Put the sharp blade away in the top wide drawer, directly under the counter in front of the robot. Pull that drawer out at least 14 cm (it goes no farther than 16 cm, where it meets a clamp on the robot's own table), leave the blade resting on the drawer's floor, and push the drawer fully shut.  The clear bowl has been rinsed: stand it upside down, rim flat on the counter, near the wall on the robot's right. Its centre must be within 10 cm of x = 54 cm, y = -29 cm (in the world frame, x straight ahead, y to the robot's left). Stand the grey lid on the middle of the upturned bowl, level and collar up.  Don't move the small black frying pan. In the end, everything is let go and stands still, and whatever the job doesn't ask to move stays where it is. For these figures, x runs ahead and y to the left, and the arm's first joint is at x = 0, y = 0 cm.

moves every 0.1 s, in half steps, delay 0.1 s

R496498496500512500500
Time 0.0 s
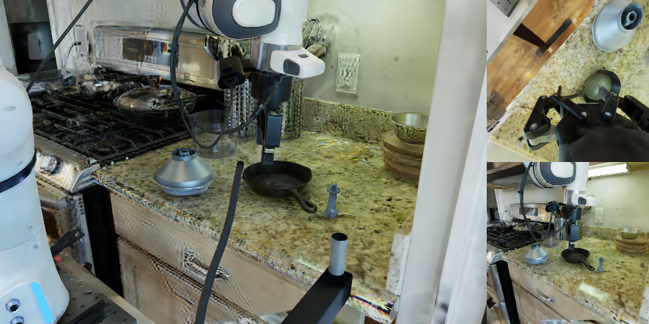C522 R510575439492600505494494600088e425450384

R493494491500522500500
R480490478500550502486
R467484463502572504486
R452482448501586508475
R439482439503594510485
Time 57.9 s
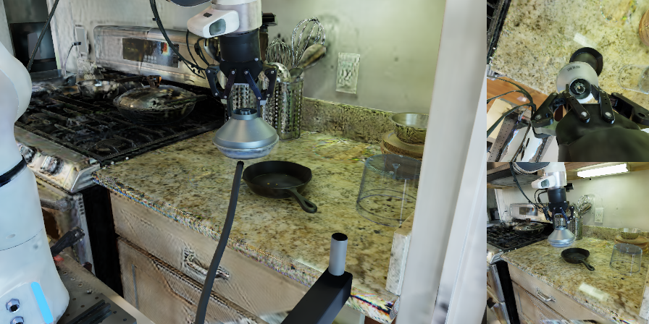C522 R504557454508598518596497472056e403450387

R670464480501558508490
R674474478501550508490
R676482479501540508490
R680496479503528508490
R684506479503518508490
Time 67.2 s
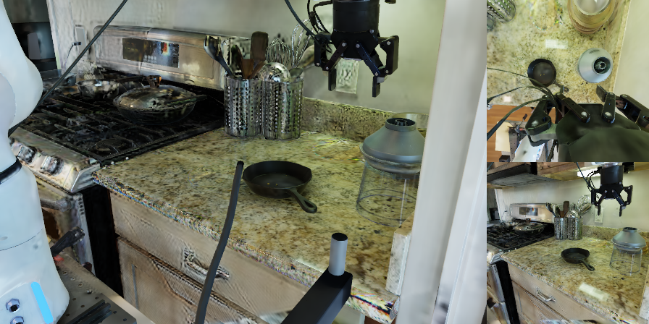C522 R551544438511598516580500441079e434451387

R504502502
R504502502
R504502502
R504502502
R504502502
R504502502
R504500502
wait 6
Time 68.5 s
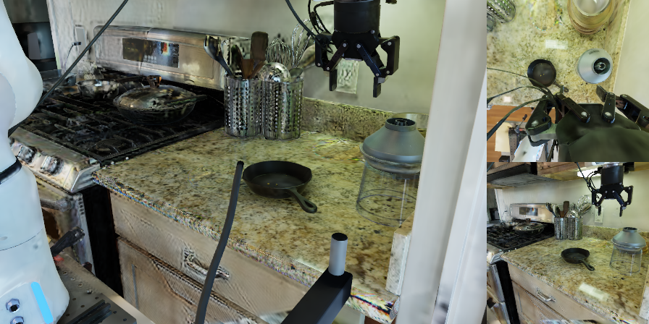C522 R551544438511598516580500441079e434452387

hold
hold
hold
hold
hold
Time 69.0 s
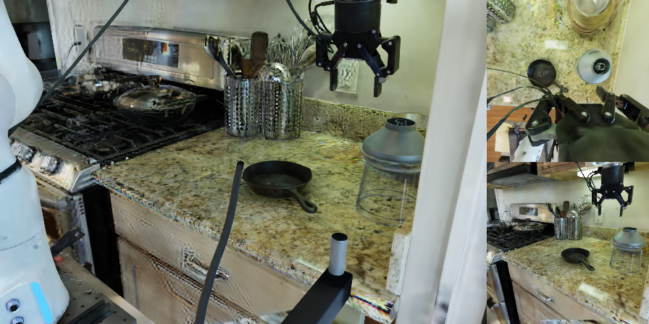C522 R552544438511598516580501441079e435452387

hold
hold
hold
hold
hold
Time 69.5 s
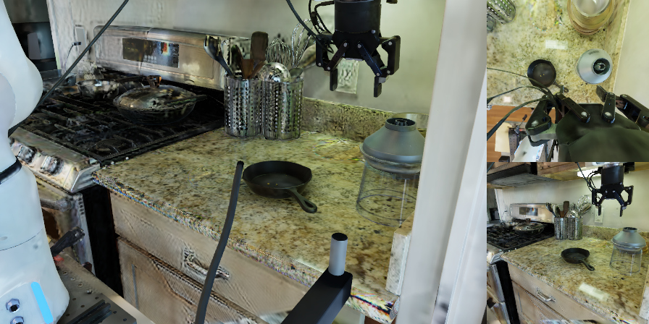C522 R552544438511598516580501441079e435452387

hold
hold
hold
hold
hold
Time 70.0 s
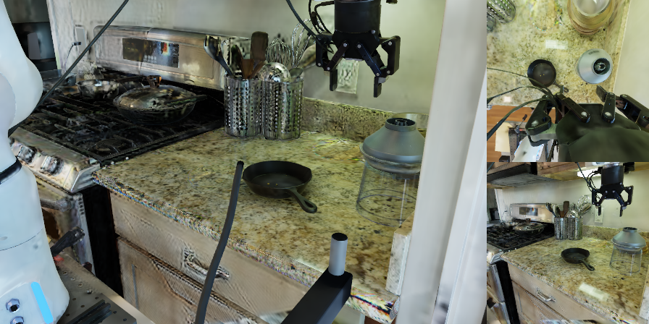C522 R552544438511598516580501441079e435452387

done
